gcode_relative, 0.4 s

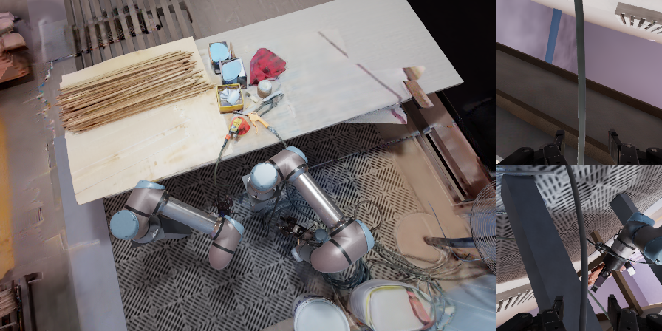R -191 -373 -333, 72 63 -29, -49 76 43, 53. L 109 -88 -346, 89 -24 40, 36 90 -26, 52. Camera -219 -160 1247, 27 -9 -96, -34 -94 0

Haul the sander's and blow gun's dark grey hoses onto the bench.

T1 G91 G1 X9.9 Y9.4 Z-3.6 A-0.9 B-0.2 C-0.3 S52.2
T2 G91 G1 X12.4 Y-3.5 Z6.1 A0.0 B0.0 C0.0 S52.6
